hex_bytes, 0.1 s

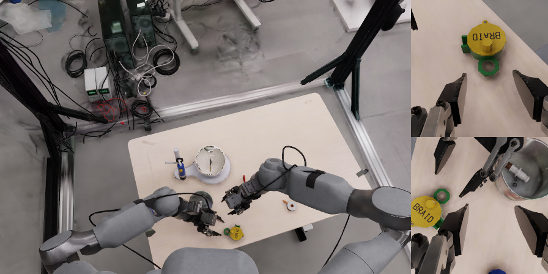R 107 1202 320, -43 90 -9, -48 -14 87, 51. L 89 1278 254, 67 72 -16, -23 1 -97, 48. Camera 1315, 2 89 46, 100 -2 0

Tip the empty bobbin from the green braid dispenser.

7E97C68037EB7D57D979B800800800800800800880
